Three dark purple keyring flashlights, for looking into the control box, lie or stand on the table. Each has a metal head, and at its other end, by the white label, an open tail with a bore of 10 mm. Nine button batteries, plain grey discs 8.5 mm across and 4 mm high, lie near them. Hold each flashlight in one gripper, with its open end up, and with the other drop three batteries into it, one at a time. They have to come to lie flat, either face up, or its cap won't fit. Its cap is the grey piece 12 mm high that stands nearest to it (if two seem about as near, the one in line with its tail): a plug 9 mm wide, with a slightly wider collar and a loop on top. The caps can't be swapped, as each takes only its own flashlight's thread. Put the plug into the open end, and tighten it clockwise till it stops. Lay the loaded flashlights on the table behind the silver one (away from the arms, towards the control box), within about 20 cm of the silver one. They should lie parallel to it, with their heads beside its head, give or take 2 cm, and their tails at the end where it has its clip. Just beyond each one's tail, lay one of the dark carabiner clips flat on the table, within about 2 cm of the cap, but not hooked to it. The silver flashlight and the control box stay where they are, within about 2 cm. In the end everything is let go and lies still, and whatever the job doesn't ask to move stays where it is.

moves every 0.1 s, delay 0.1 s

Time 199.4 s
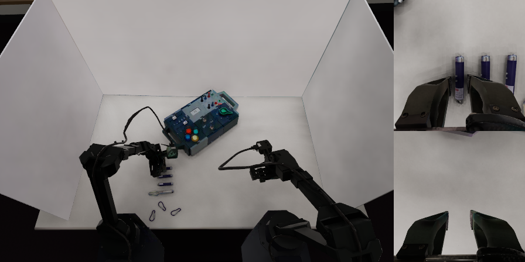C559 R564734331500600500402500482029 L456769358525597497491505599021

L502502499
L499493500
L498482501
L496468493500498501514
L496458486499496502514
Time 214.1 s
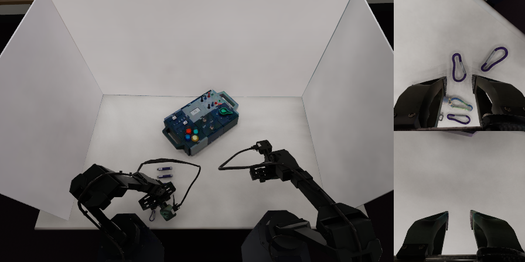C559 R564734331500600500402500481029 L454767317496600497584505554036

L500506500
L500504500
hold
hold
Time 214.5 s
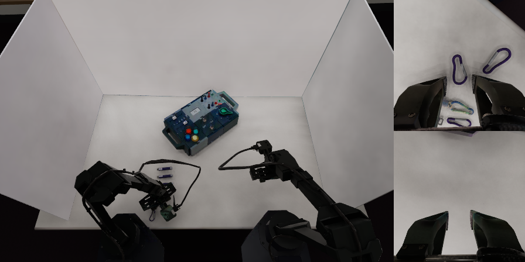C559 R564734331500600500402500481029 L454769317496600497584505554036

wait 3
L499501500
L499500500
L499500499500500500480
L499500500500500500480
L500500500500500500489
hold
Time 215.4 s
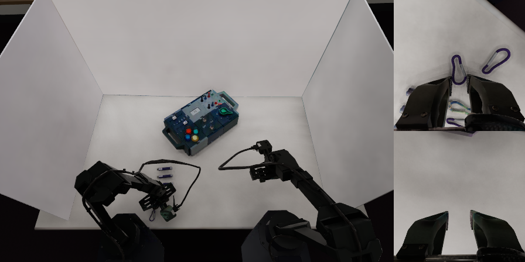C559 R564734331500600500402500482029 L454769317495600497584505553020

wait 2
L497490507500494499506
L494480513500489499500
L490482521500482499500
L490488527501479499500
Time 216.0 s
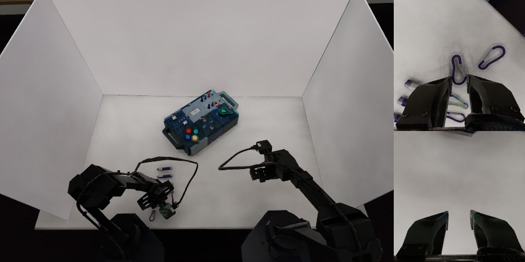C559 R564734331500600500402500482029 L452765318495600496580506560020

L489493530501477499500
L489494531501476499500
L489494532501476499500
L488495532501476500500
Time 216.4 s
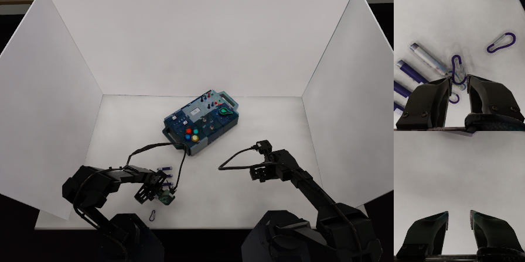C559 R564734331500600500402500482029 L447763326497600495561506579020

L487496531501476500500
L488496531501476500500
L488495532501476499500
L487495531501477499500
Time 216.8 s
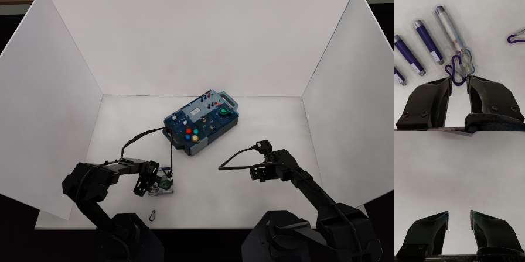C559 R564734331500600500402500482029 L443762335498600494536506593020

L488498530501476499500
L489501528501477499500
L494501520501485499500
L496505515502486500500
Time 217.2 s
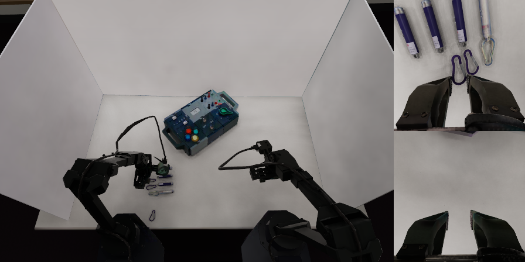C559 R564734331500600500402500482029 L438762342499600494510506599020

L499508512502486500500
L499510512502487500500
L498506511502490499500
L499505510502495499500
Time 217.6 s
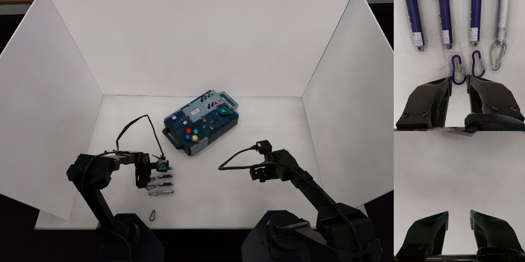C559 R564734331500600500402500481029 L438765343499600493495507600020

L500505509502497499500
L500506509
L500506508
L500506508
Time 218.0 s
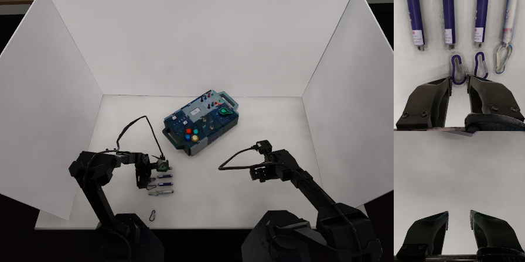C559 R564734331500600500402500481029 L437768343500600493492507599020

L500504508
L500501508
L499501509
L500501508
L500501508
L500501508
L500501508
L500501508
L500501508
L500501508
L500501508
L500501508
L500500507
L500500508
L500500508502499500514
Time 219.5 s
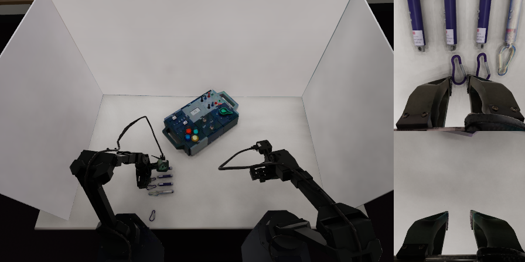C559 R564734331500600500402500482029 L438769344500600494492506599020

L500500507502499500508
L500500508
L500500508
L500500505
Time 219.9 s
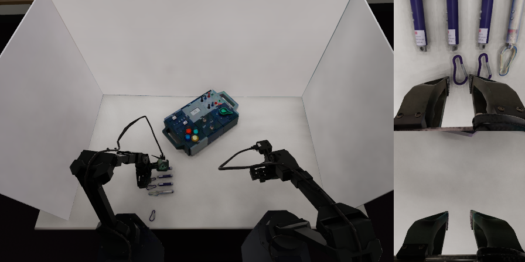C559 R564734331500600500402500482029 L438769344500600494491506599027

L500500505
L500501505
L500491505
L500481505
L501477497501493500500
L503477492502487500500
L505484483501483499500
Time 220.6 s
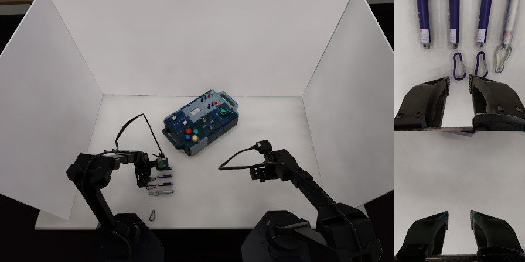C559 R564734331500600500402500482029 L438764344500600494486506599027

L507491476500481499500
L508495474500480499500
L508496474500480500500
L508496475501480500500
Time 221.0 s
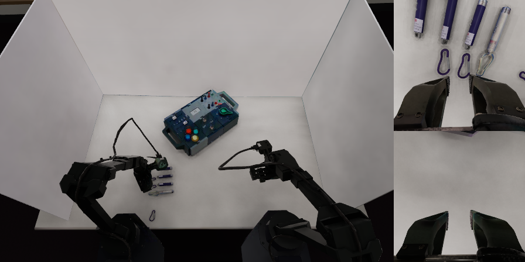C559 R564734331500600500402500481029 L440762336501600495462506592027

L508496474501480500500
L508497474501480499500
L508497474500481499500
L508498474500480499500
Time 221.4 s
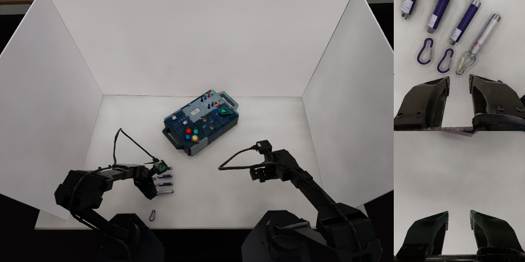C559 R564734331500600500402500482029 L442761328502600496439505579027

L507498474500480500500
L507498474500480500500
L507498473500480500500
L507498473500481500500
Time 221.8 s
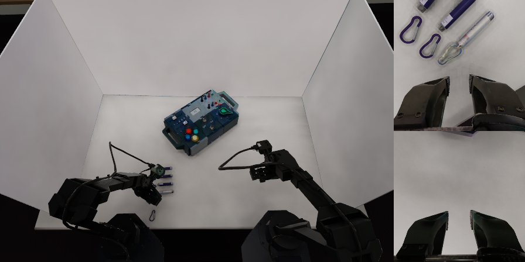C559 R564734331500600500402500482029 L445760319503600496420505559027

L506498475500483500500
L504499482500488500500
L503502485500489499500
L502504488500488499500
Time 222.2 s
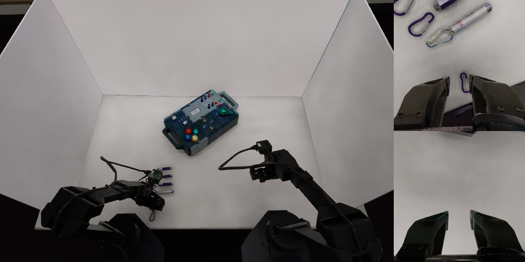C559 R564734331500600500402500482029 L447760312503600497409504542027

L503504488500488500500
L502503491500493500500
L501504495
L499506498
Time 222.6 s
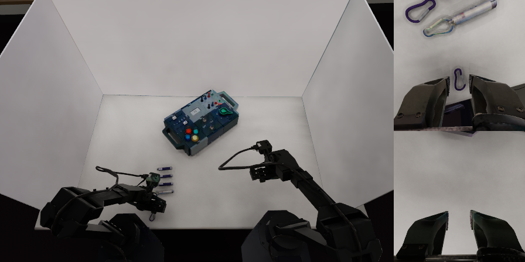C559 R564734331500600500402500482029 L448761309504600498405505530027

L499508498
L499509497
L499509497
L499506497
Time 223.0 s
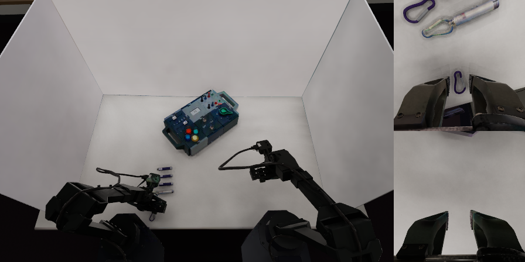C559 R564734331500600500402500482029 L449763309505600499404505529027

L499504497
L498502497
L498501497
L498501496
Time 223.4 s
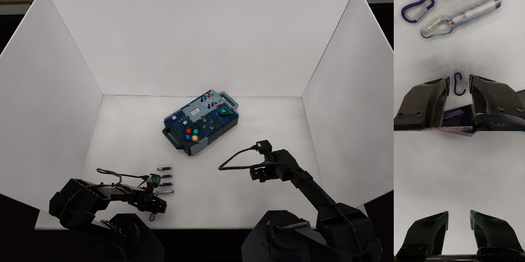C559 R564734331500600500402500482029 L449764309505600499404505529027

L498501496
L499501497
hold
hold
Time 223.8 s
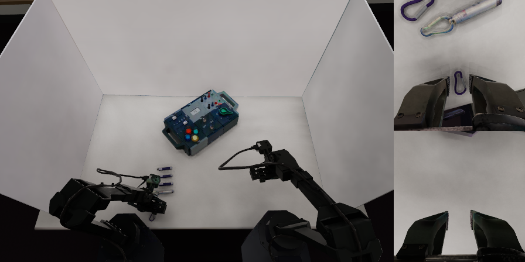C559 R564734331500600500402500482029 L448764309504600498405505529027

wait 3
L500504500
L500507500
L499508500500499500500
L499508500
L500508501
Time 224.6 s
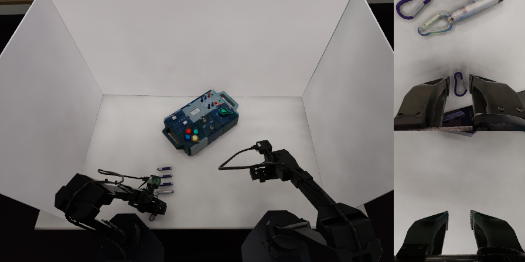C559 R564734331500600500402500482029 L448766308504600498405504530027

L500508501
L500506501
L499503501
hold
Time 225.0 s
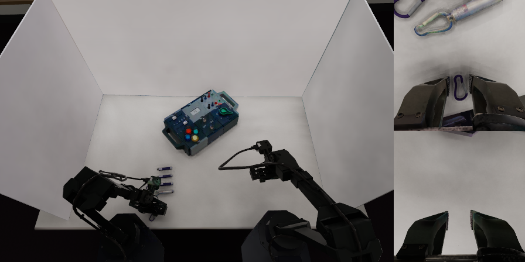C559 R564734331500600500402500482029 L448769308504600498405505530027

hold
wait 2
L499500500
L500500501500499500481
L499500501500499500481
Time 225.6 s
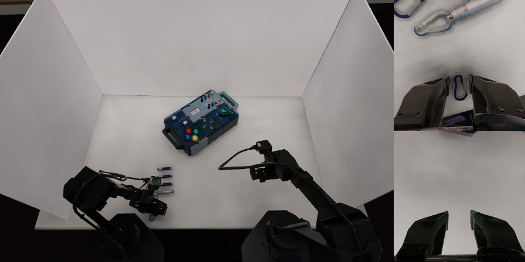C559 R564734331500600500402500482029 L448769308504600498405505530024

L499500501500499500490
hold
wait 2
L499490508500504500506
L499479517500510500500
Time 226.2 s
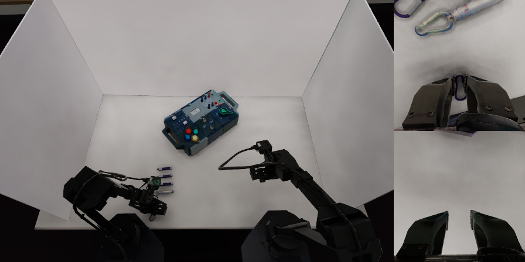C559 R564734331500600500402500482029 L448768308504600497405505530013

L500481528501516500500
L501488538502520500500
L501493541502521500500
L500495541502521500500
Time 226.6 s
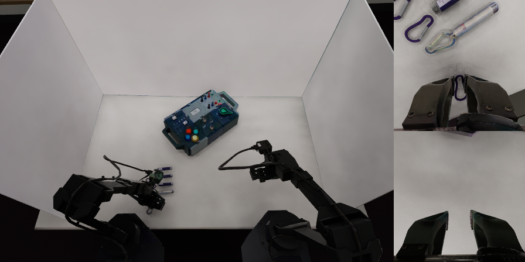C559 R564734331500600500402500482029 L447764315503600496413505548013

L500495542502522499500
L500495542501522499500
L500495542501521500500
L500496542501521500500
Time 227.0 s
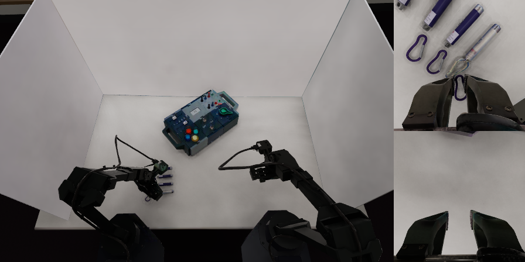C559 R564734331500600500402500482029 L445763328503600495429506570013

L501495543502521500500
L500494543502521499500
L500494542502522499500
L500494543502521500500
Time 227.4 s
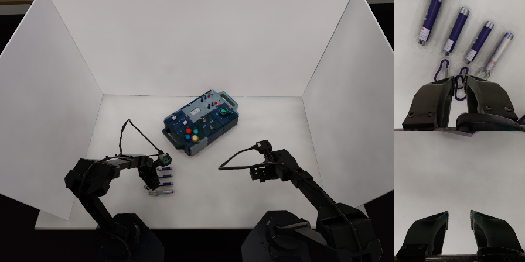C559 R564734331500600500402500482029 L444762340502600494451506587013

L500495542502521500500
L500497538502520500500
L500496529502514500500
L501502521502512500500
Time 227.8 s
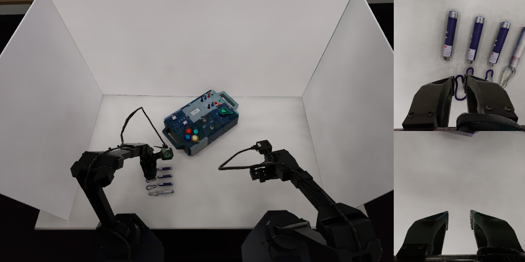C559 R564734331500600500402500482030 L443763351501600493474507596013

L502506515502512499500
L502507515503512499500
L502505514503509499500
L502504512503505500500
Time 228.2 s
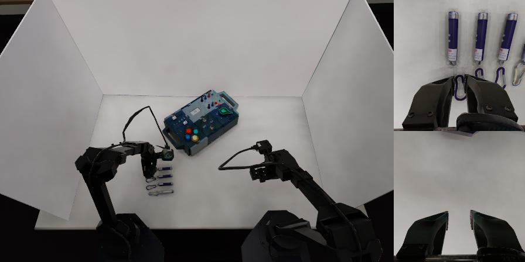C559 R564734331500600500402500482030 L443766354500600493489507599013

L502503510502502500500
L502503510
L502503509
L502502510503500499500
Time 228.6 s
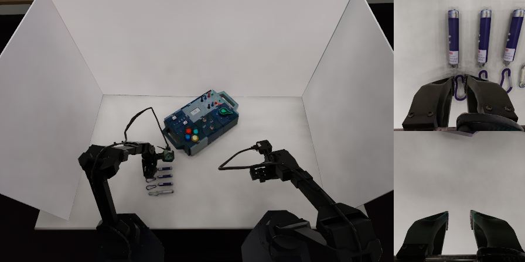C559 R564734331500600500402500482030 L443769355500600492491508599013

L502502509503500499500
L503501509
L502500508
L502500508
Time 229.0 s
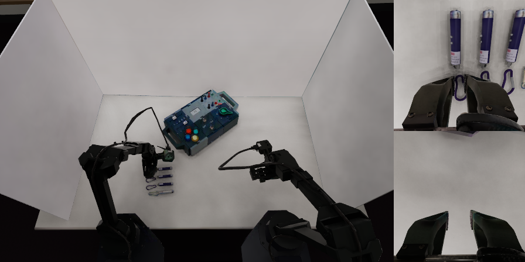C559 R564734331500600500402500482030 L443769355500600494491506599013

L502500508
L501501506
L502500507
L501501507
L502500507
L501501507
L502500507
L502500507
L501500507
L501500507502500500516
L502500507502500500516
L502499507502500500511
L502499506
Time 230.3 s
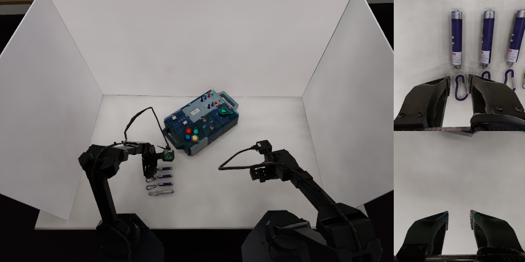C559 R564734331500600500402500482030 L443769356500600494491506599026

L502500506
L502500506
L502491505
L502481506
L495466500
L488453496501500499500
L480449490
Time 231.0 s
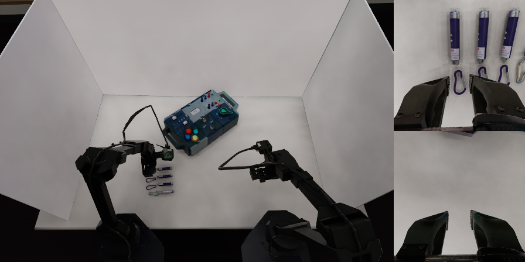C559 R564734331500600500402500482030 L442763355500600493492507599028

L475452485
L484467490
L493483496
L500492501
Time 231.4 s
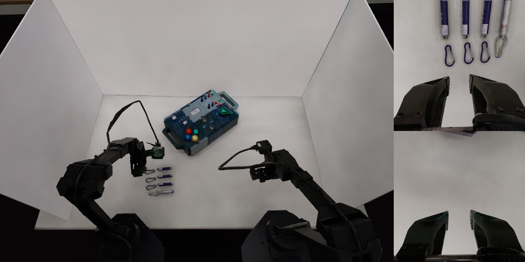C559 R564734331500600500402500482030 L435751350500600493491507599028

L502494502
L502495502
L502495503
L501496503
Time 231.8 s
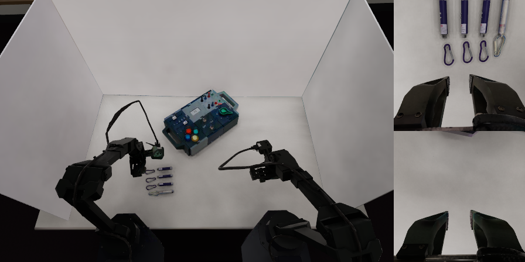C559 R564734331500600500402500482030 L435750350500600493491507599028

L501497502
L501498502
hold
L501499502
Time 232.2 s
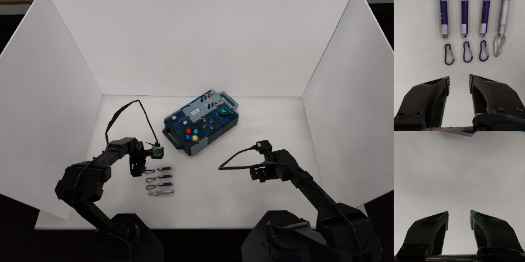C559 R564734331500600500402500482030 L435749350500600494491506599028

hold
hold
hold
hold
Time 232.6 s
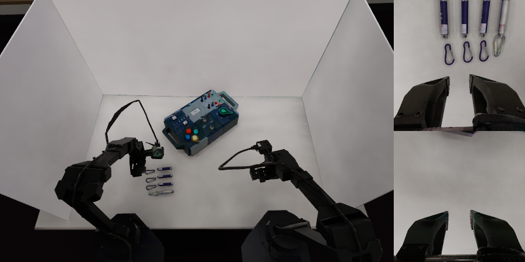C559 R564734331500600500402500482030 L435749350500600494491506599028

hold
hold
hold
hold
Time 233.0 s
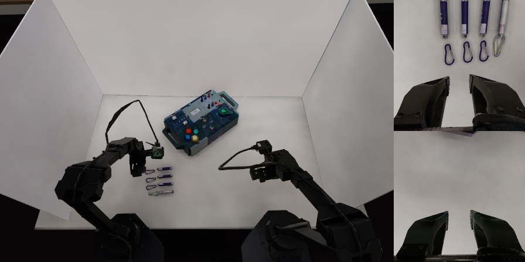C559 R564734331500600500402500482030 L435749350500600494491506599028

hold
hold
hold
hold
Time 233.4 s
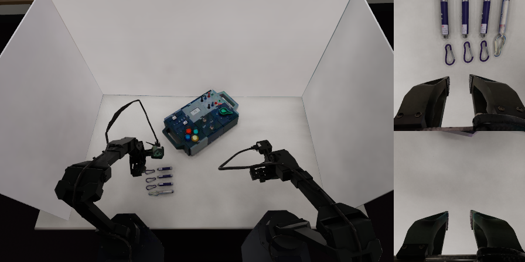C559 R564734331500600500402500482030 L435749350500600494491506599028

done
